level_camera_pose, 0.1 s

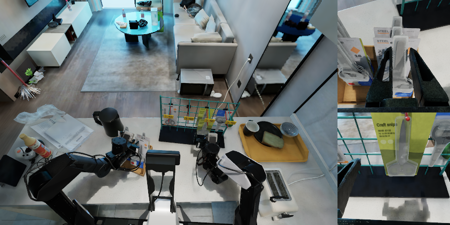R 213 784 460, 11 23 97, 99 6 -13, 101. L -162 785 418, 30 53 79, 94 -2 -34, 19. Camera 1051, 1 79 62, 100 -1 0
R553696365511523597599506487101 L460696354530553579594498466019

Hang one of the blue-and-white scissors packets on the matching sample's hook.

R551695361510525596598512486101 L460689351532550580594492468000
